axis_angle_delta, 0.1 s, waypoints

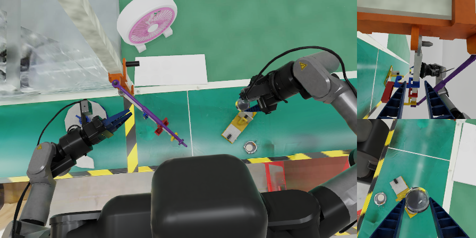R 332 -238 167, -13 48 -87, 97 26 0, 44. L 324 154 180, 48 -88 -1, 10 4 99, 33. Camera 129 3 1147, 17 -1 -99, -8 -100 0

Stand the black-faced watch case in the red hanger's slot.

right position: -0.2 10.8 1.5; rotation: 0.96 0.25 -0.09 12.3; gripper: 0.0
left position: 0.0 0.0 0.0; rotation: -0.72 0.69 0.06 0.7; gripper: 3.4
